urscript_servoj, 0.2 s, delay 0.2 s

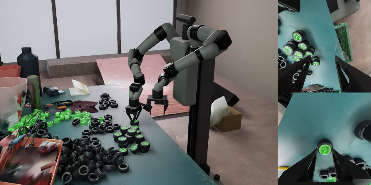R joints -49 14 -80 -98 -34 34 -75, 357 91 36, -1 1 -100, 71 71 0, 43. L joints -77 87 -92 -121 -12 2 -59, 296 291 150, 0 -1 -100, -91 41 0, 66. Camera 907 1704 827, -32 -88 -34, -94 34 0
servoj([-0.8603, 0.2393, -1.4046, -1.7156, -0.5923, 0.5978, -1.3168]) # right
rq_move(133) # right
servoj([-1.3403, 1.5141, -1.5989, -2.1150, -0.2124, 0.0392, -1.0284]) # left
rq_move(67) # left

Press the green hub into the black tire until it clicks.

servoj([-0.8719, 0.2456, -1.4016, -1.7336, -0.5883, 0.5996, -1.3270]) # right
rq_move(130) # right
rq_move(63) # left
